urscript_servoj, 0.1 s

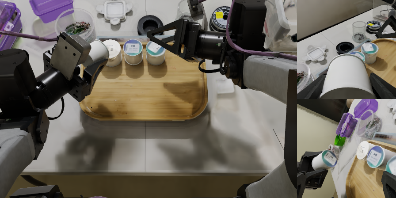R joints 4 98 43 22 -66 34, 354 -21 158, 28 94 -22, 36 -31 -88, 88. L joints 6 66 18 24 42 20, 315 120 155, 75 -59 -30, -64 -77 -7, 48. Camera -2 2 704, 37 0 -93, 0 -100 0
servoj([0.0696, 1.7052, 0.7517, 0.3865, -1.1561, 0.5935]) # right
rq_move(5) # right
servoj([0.1080, 1.1598, 0.3181, 0.4266, 0.7317, 0.3573]) # left
rq_move(119) # left

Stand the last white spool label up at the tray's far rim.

servoj([0.0559, 1.7207, 0.6858, 0.8315, -1.2790, 1.2019]) # right
rq_move(6) # right
servoj([0.0381, 1.3828, 0.3609, 0.9538, 0.9898, 0.0509]) # left
rq_move(156) # left
